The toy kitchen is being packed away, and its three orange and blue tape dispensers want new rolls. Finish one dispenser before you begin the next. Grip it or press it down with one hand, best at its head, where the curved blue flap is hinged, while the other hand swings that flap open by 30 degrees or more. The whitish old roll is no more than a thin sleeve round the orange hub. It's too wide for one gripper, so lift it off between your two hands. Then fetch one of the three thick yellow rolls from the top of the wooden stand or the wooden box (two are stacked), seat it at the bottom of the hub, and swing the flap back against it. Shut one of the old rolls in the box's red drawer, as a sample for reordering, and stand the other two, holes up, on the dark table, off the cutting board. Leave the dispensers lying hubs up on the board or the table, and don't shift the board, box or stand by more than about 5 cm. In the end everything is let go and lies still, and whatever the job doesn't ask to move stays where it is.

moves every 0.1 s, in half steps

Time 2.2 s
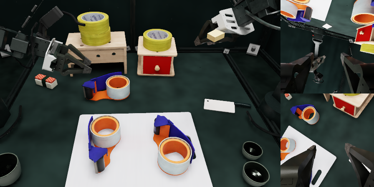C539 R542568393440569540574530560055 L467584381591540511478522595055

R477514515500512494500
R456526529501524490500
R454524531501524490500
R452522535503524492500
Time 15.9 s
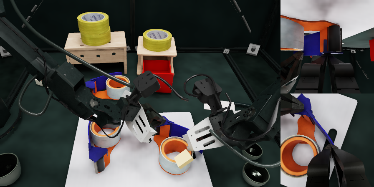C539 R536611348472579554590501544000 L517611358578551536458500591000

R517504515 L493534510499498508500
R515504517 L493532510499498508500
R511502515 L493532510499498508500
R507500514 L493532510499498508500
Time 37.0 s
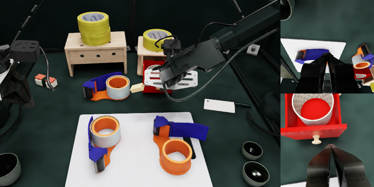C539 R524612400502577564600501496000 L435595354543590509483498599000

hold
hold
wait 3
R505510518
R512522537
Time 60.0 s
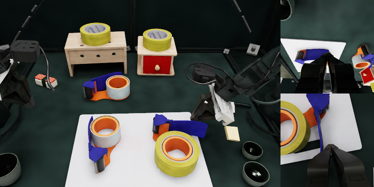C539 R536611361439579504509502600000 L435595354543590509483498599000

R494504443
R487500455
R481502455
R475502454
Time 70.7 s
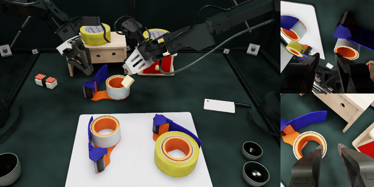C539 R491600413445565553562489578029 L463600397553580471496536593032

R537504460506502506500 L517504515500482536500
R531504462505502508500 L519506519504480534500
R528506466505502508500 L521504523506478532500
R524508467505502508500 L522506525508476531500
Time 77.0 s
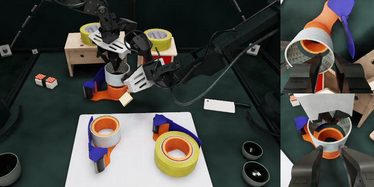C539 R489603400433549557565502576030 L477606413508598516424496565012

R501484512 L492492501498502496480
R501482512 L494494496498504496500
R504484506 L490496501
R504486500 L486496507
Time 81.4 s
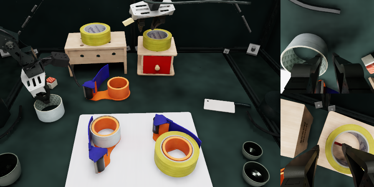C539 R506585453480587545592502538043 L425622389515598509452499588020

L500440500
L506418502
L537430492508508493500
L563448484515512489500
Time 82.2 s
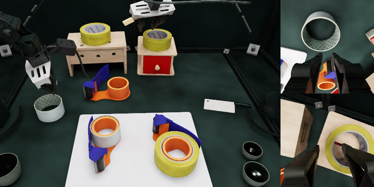C539 R506585453480587545592502538043 L437609385520596518459492591020

L575466451511518483500
L559472462509516487500
L555472457507514486480
L557470448505514482481
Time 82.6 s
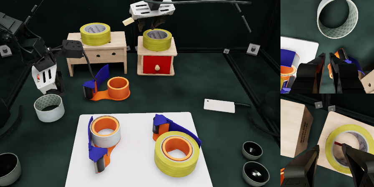C539 R506585453480587545592502538043 L446606378527594521465489593004

L564468434505518480492
L549472449505514484500
L544474445503514484500
L544472437501514484500
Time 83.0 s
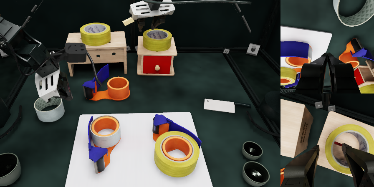C539 R506585453480587545592502538043 L454603369536591521471489595000

L551468421499518480500
L538472438499514484500
L534472436499514484500
L533472430497514484500
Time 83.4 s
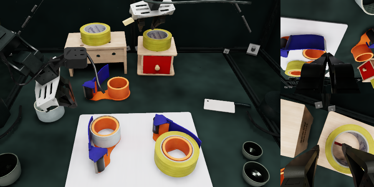C539 R506585453480587545592502538043 L459601359544588518477491597000

L533470418497518482500
L526472434497514486500
L520474441497512488500
L517474447495510488500
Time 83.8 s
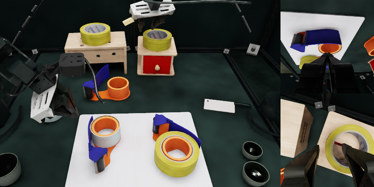C539 R506585453480587545592502538043 L462599350549586515483493598000

L515476449495510488500
L513478453497510490500
L511478461497508492500
L510478467497506492500
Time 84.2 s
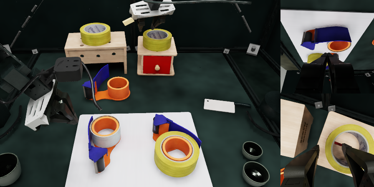C539 R506585453480587545592502538043 L464598343553584511487495599000

L510480471497506492500
L510480471497506492500
L510478471497506492500
L508480470497506492500
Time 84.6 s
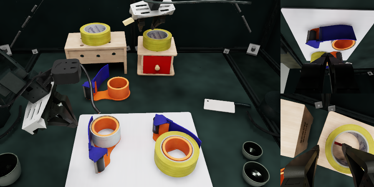C539 R506585453480587545592502538043 L464597340555583510488496599000

L508482476496506494500
L507482482496504494500
L505482488498502496500
L505482488
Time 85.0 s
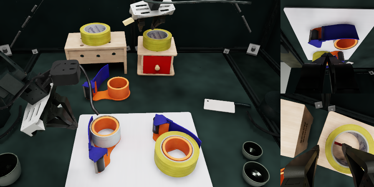C539 R506585453480587545592502538043 L464597339555583509489496599000

L505482488498502496500
L505484488496502494500
L505488492
L502490494
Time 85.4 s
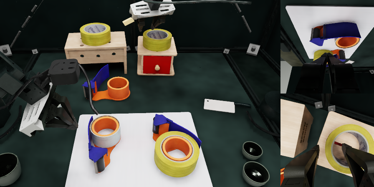C539 R506585453480587545592502538043 L465596338557582508490497599000

L502492498
L500494498
L500496498
hold
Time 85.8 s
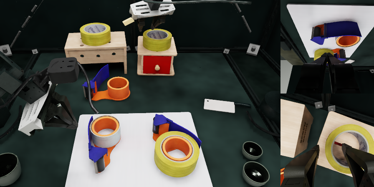C539 R506585453480587545592502538043 L465595337557581508490498599000

hold
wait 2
R500524496
R499550492
R501556490
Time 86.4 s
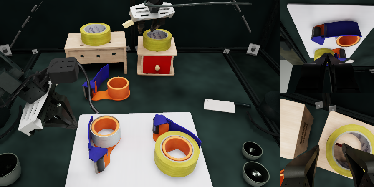C539 R505588453479586546592503538043 L465595337558581508490498599000

R503548492
R501534492
R501526492
R503520492
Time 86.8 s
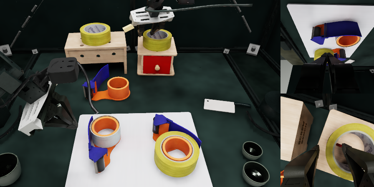C539 R505590453478586546592503538043 L465595337558581508490498599000

R503522492
R503522492
R501516492
R500512496498500496460
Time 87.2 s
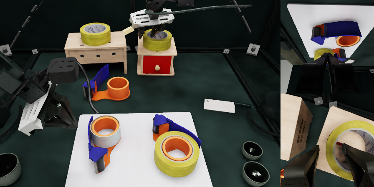C539 R505592452479586546592502538043 L465595337558581508490498599000

R500506498500500498460
R500502500500500498471
R500502500500500500484
R500500500500500500484
R500500500500498500484
R500474500
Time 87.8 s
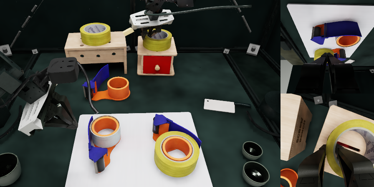C539 R506593452480587545592501538018 L465595337558581508490498599000

R500452500
R479422481502490498490
R456400465506480498490
R441422444508472497490
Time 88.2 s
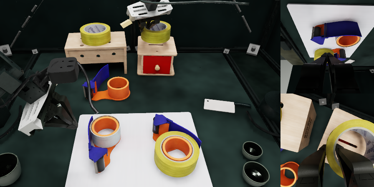C539 R502583448480587545589498545018 L465595337558581508490498599000

R438450432508470495490
R446468438506472494490
R452476441508474497490
R454482441508474497490
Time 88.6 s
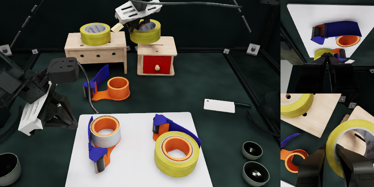C539 R493580436477587544580492559018 L465595337558581508490498599000

R456486441508474497490
R456490437508472497490
R458492435508472497490
R460494435508474497490
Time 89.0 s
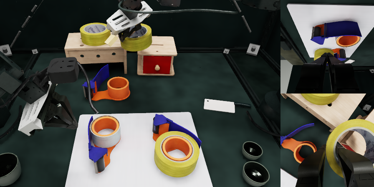C539 R486582425474587543570487570018 L465595337558581508490498599000

R460500435508474497490
R462504433508474499490
R464504434508472499490
R466510434510472499490
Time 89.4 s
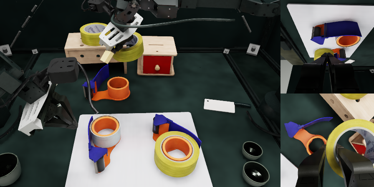C539 R479586411470586542556480580018 L465595337558581508490498599000

R468518436510474499490
R470522434508474499490
R481536447506478496490
R490538463506484498490
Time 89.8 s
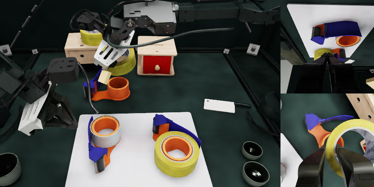C539 R474592399466585540543476587018 L465595337558581508490498599000

R494536476504490498490
R495528486504492500490
R495522488502494500490
R497510492
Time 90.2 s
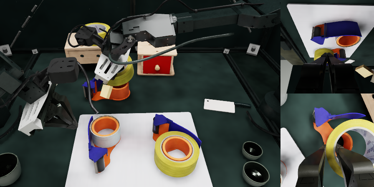C539 R473598395466585540538474589018 L465595337558581508490498599000

R498508498
R496506500
R498506502
R498506502
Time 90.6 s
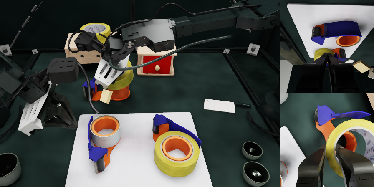C539 R473601394466585540538474589018 L465595337558581508490498599000

R496506500
R496506500
hold
R498494504
